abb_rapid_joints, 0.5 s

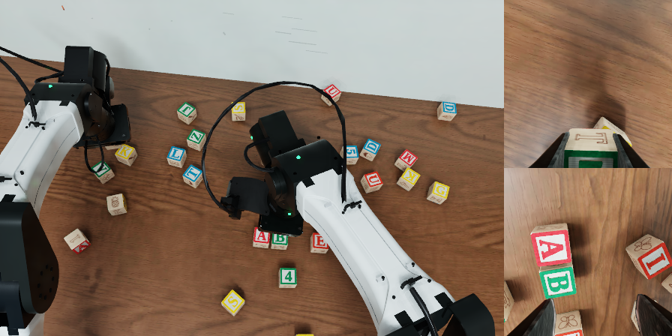R joints 30 124 107 -62 -1 -60, 405 -22 96, 15 9 -98, 99 -3 15, 50. L joints 4 134 113 -48 -3 -10, 539 315 75, 36 10 -93, 28 -96 1, 29. Camera 134 9 777, 46 3 -89, 11 -99 3
T_ROB_R: MoveAbsJ [30.0,123.8,106.7,-61.7,-1.0,-59.7], vmax, fine, tool0;
T_ROB_R: g_MoveTo 49.9;
T_ROB_L: MoveAbsJ [4.3,133.8,113.2,-47.6,-3.3,-10.3], vmax, fine, tool0;
T_ROB_L: g_MoveTo 29.3;

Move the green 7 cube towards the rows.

T_ROB_R: MoveAbsJ [27.3,130.5,117.8,-60.4,-1.4,-52.3], vmax, fine, tool0;
T_ROB_L: MoveAbsJ [0.9,116.4,90.3,-38.8,-2.6,-9.1], vmax, fine, tool0;
T_ROB_L: g_MoveTo 19.3;
